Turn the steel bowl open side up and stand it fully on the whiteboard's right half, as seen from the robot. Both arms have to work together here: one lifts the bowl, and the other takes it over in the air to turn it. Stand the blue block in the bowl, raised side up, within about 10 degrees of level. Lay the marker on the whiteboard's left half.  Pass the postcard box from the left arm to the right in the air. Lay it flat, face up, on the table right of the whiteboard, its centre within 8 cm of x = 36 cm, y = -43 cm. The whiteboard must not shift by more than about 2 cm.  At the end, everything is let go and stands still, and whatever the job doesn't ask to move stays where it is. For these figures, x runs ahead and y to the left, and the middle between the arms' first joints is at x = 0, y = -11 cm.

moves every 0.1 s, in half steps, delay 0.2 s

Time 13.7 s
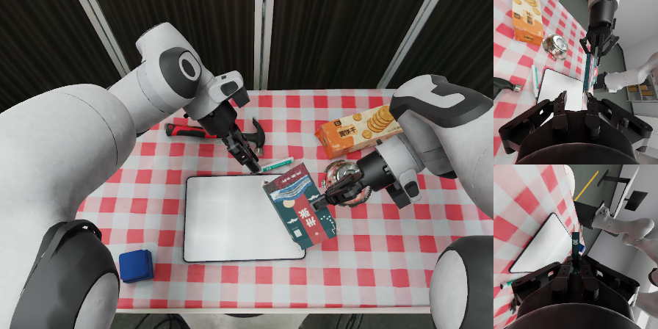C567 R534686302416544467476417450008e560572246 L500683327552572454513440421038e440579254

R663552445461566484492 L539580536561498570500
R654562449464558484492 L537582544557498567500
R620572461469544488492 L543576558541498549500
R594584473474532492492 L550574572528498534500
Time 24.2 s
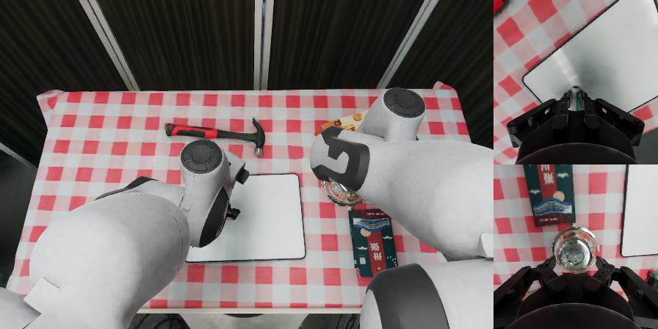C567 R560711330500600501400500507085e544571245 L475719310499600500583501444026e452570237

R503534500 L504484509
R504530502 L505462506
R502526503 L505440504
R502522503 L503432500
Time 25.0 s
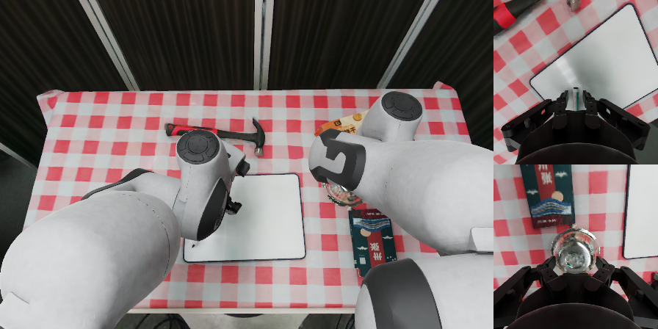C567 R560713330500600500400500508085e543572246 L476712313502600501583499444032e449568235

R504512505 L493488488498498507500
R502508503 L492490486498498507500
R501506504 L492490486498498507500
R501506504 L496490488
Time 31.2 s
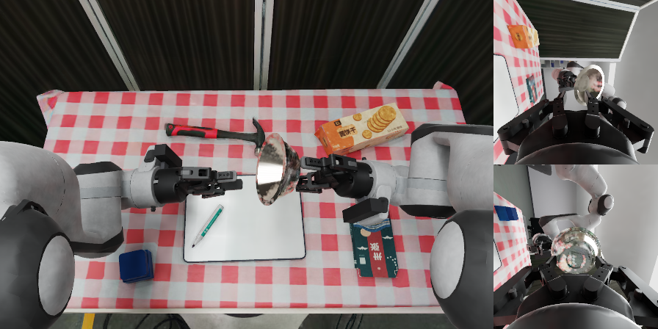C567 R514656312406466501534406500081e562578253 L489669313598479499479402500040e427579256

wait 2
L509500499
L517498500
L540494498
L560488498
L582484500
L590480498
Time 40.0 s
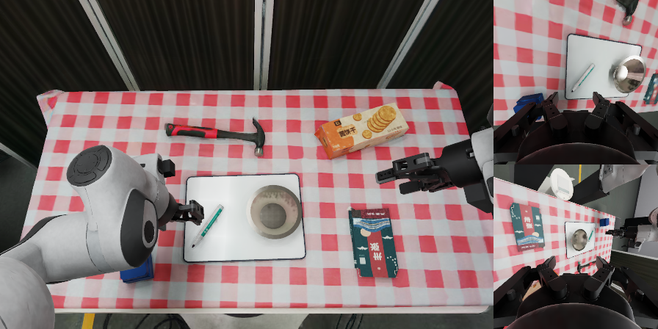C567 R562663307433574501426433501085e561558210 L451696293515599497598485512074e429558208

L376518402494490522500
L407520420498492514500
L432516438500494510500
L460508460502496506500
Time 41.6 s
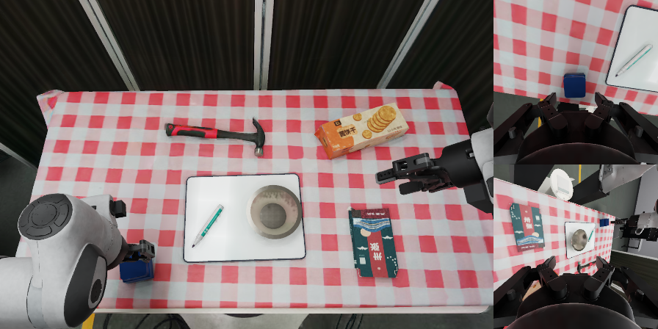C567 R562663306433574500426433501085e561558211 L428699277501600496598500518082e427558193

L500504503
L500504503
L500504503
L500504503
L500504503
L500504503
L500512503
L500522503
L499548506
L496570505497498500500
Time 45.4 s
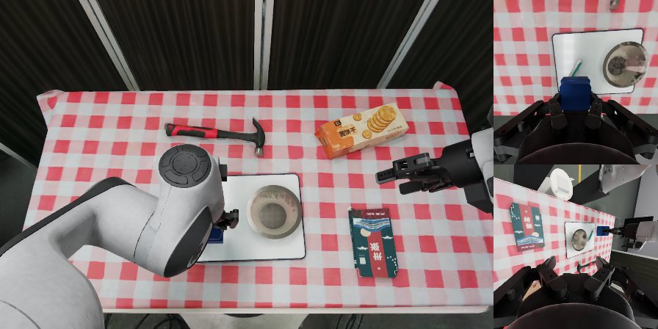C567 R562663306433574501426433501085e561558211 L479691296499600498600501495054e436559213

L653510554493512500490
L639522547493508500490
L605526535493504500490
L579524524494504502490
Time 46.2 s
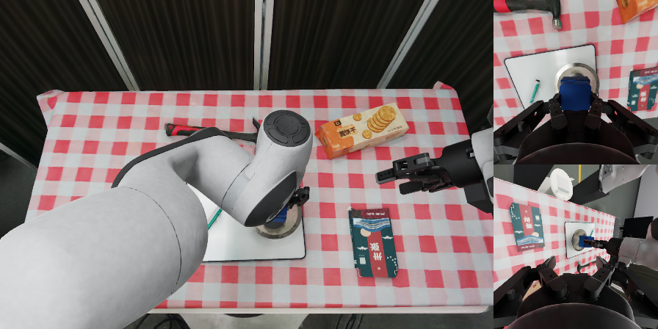C567 R562663306433574501426433501085e561558211 L509697308500600496599499487054e446567235

L510482493
L510484493
L508488494
L504492495
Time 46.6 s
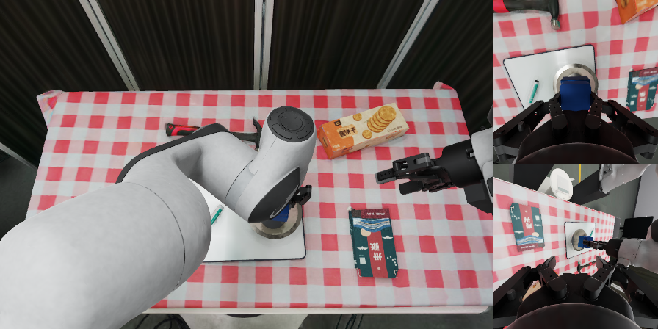C567 R562663306433574501426433501085e561558211 L510696308499600494599500487054e447568236

L498496497
L496496498
L494498499
L494498499
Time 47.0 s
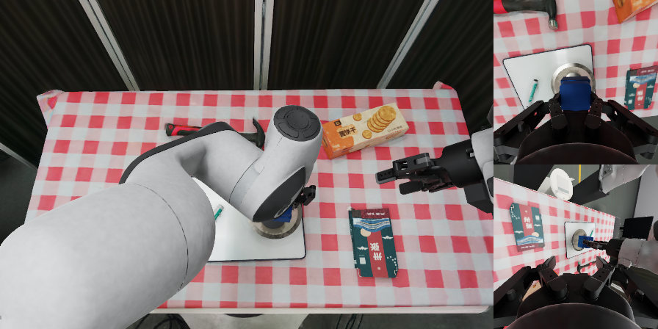C567 R562663306433574501426433501085e561558211 L512695307499600494599500487054e447568235

L496498498
L498500497
L498502497
L499502496
L499502496
L499502496
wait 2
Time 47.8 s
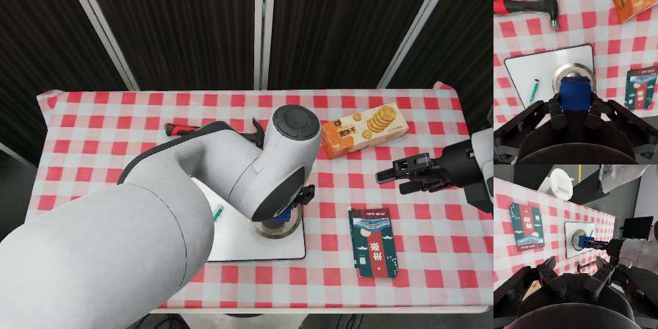C567 R562663306433574501426433501085e561558211 L511695307499600494599501487054e447568235

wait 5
L501518504
L499534506
L501550509
L504564512
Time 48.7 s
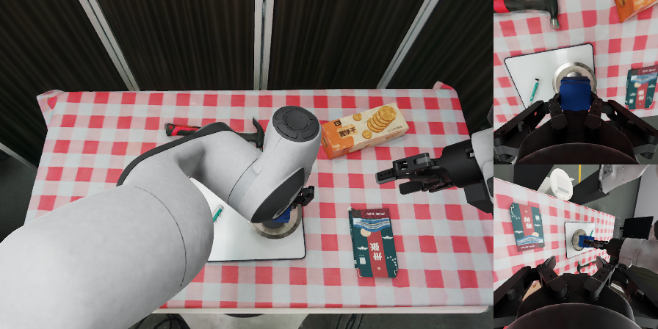C567 R562663306433574501426433501085e561558211 L511695307499600494599501487054e447568235

L508568514
L511568515
L509558513
L508548514
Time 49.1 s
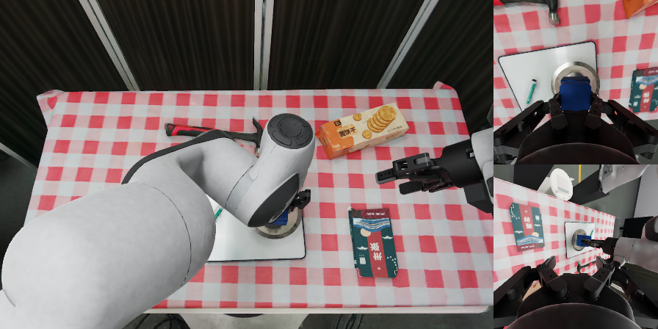C567 R562663306433574501426433501085e561558211 L510702307500600494599500488054e448569238

L505538514
L505530514
L505520514
L504516512
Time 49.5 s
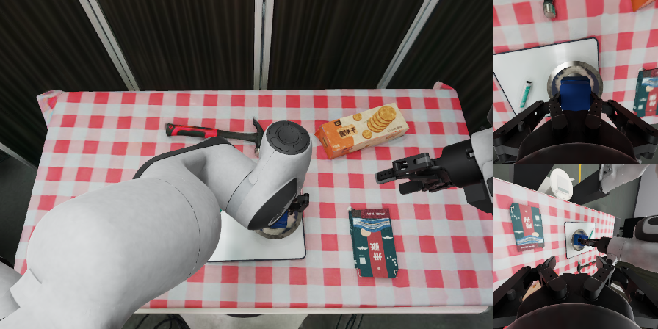C567 R562663306433574500426433501085e561558211 L510706306500600493599499488054e449571240

L504512512
L504512512
L504512512
L504512512
L504512512504502502518
L505512511503502500518
L506510508501500502518
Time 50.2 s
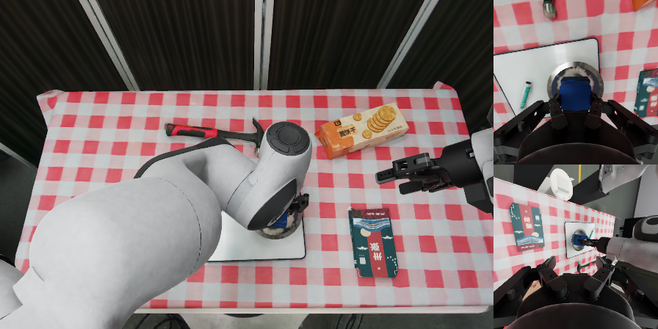C567 R562663306433574500426433501085e561558211 L510707307499600494599500487054e450571240

L505508506500500500515
L505490506
L505474506
L495432504
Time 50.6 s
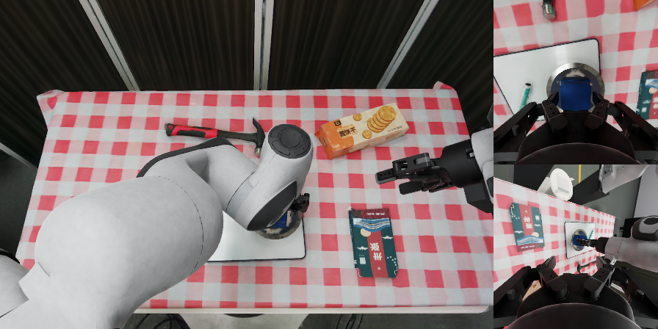C567 R562663306433574500426433501085e561558211 L510708307499600495599500487072e450572241

L487394499
L467356492
L451332487
L447346482
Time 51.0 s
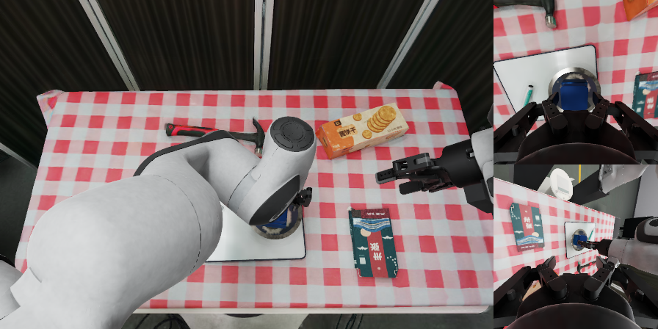C567 R562663306433574501426433501085e561558211 L511702310499600496599501487072e449570239

L446374477496502498500
L461424474493504498500
L475466469492504496500
L485492469490504497500
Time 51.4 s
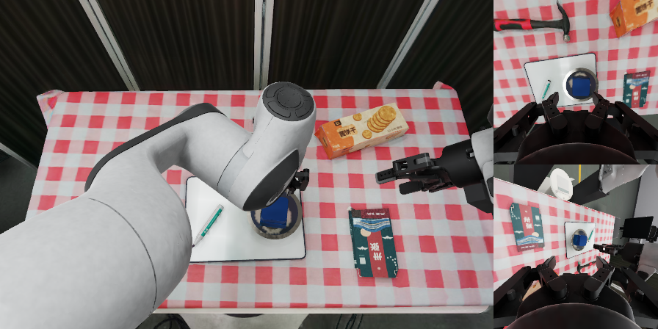C567 R562663306433574501426433501085e561558211 L505679312497600499599502489072e444564228

L488502469490504497500
L490500473490504497500
L491496474492504496500
L490494480495504496500
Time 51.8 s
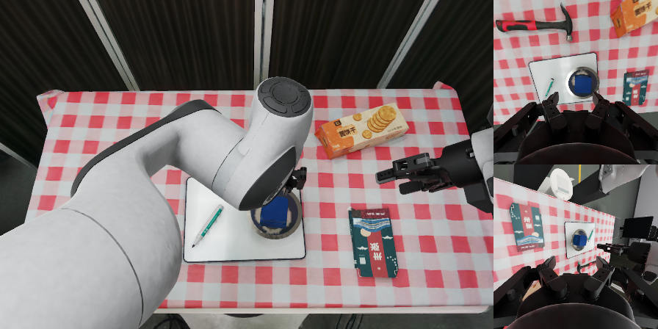C567 R562663306433574501426433501085e561558211 L504679310497600497599502489072e443563225

L492490486
L493490490
L497490492
L499494496
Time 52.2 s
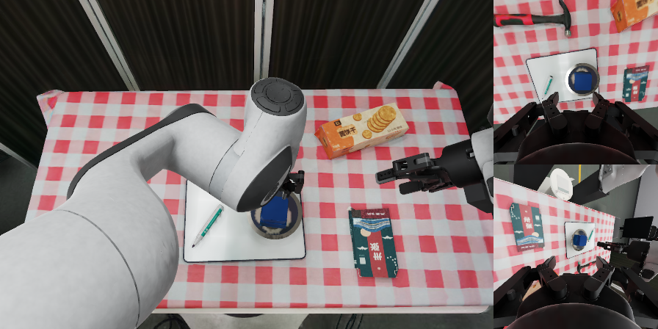C567 R562663306433574501426433501085e561558211 L503679308499600495599500487072e442562225

hold
hold
L501504502
L501504502
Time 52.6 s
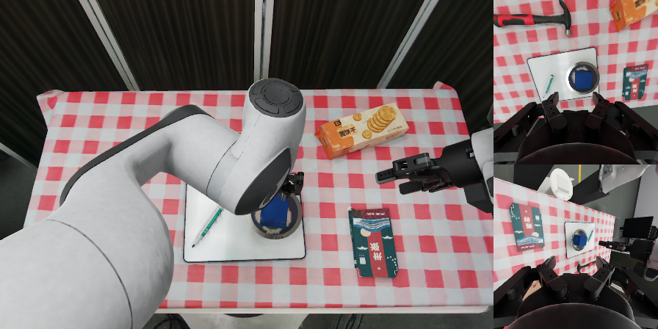C567 R562663306433574501426433501085e561558211 L503678307499600495599500487072e441562223

L502502503
L502502503
L502502503
L502502503
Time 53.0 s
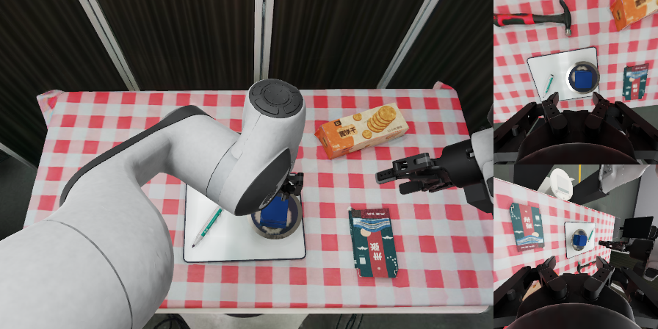C567 R562663306433574501426433501085e561558211 L503678307499600495599501487072e441562223

L502502503
L502502503
L502502503
L502502503
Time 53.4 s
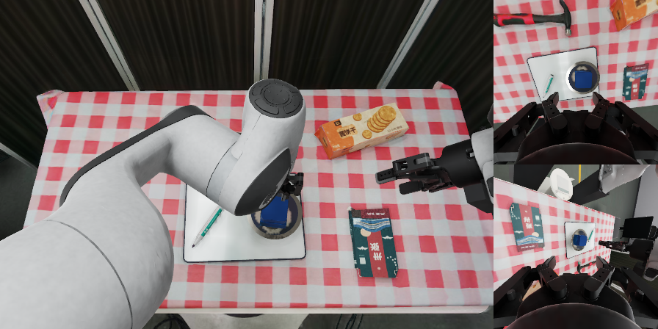C567 R562663306433574501426433501085e561558211 L503678307499600495599501487072e441562223

L502502503
L502502503
L502502503
L502502503
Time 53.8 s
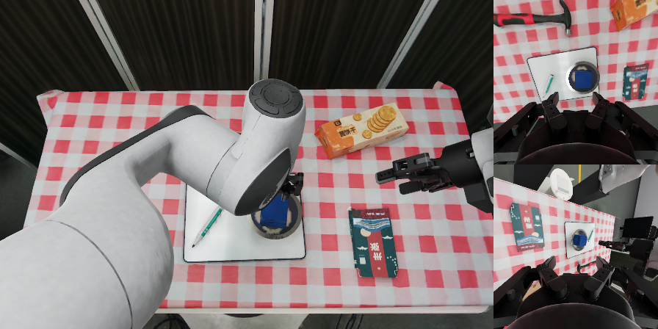C567 R562663306433574501426433501085e561558211 L503678307499600495599501487072e441562223

L502502503
L502502503
L502502503
L502502503
done
